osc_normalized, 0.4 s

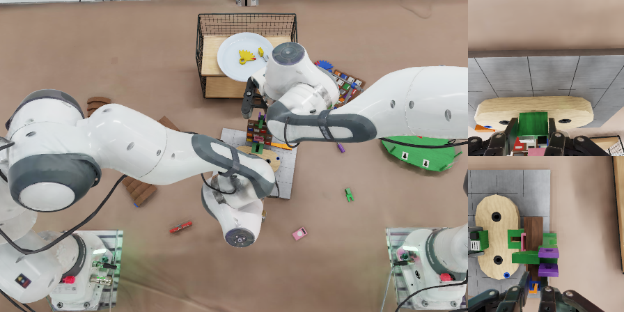R 378 -70 124, 0 0 -100, 98 -19 0, 15. L 271 -10 49, 70 -14 -70, 20 98 1, 35. Camera -41 28 1065, 32 2 -95, -1 -100 -3

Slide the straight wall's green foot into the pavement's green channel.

[-0.042, 0.008, 0.000, 0.000, 0.000, 0.000, 1.00, 0.000, 0.000, 0.000, 0.000, 0.000, 0.000, 1.00]
